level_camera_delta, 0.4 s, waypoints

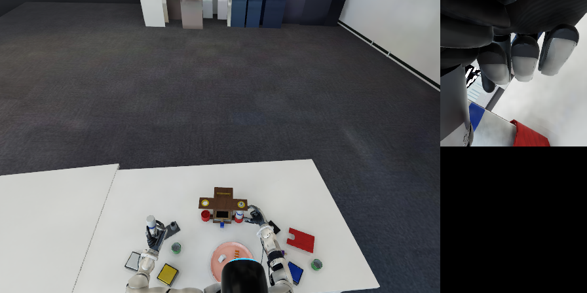R 154 1049 538, -87 42 27, -28 2 -96, 43, tips -15 -69 126, -15 -125 125, -1 -82 78, 13 -84 73, 29 -89 66. L -268 972 441, -62 11 78, 79 1 62, 33, tips 20 69 134, 18 114 133, 20 80 82, 32 83 74, 44 86 63. Camera 1125, 2 73 68, 100 -3 0

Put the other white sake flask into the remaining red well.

R500500500500500500504t500500500i500500500 L502488505503498490467t500500500i500500500
